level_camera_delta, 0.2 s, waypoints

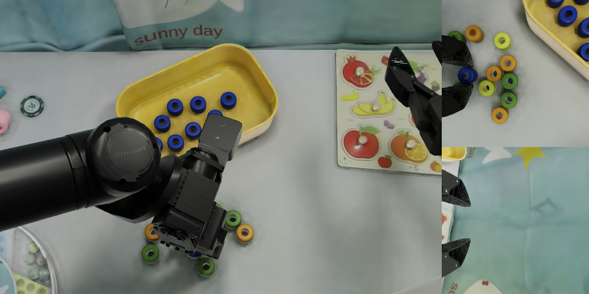R 261 633 392, -15 34 93, 99 0 16, 49. L -39 828 169, 0 100 -1, 94 0 -35, 25. Camera 859, 0 93 37, 100 0 0

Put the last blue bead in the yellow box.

R500500500500500500501 L498464509500500500492
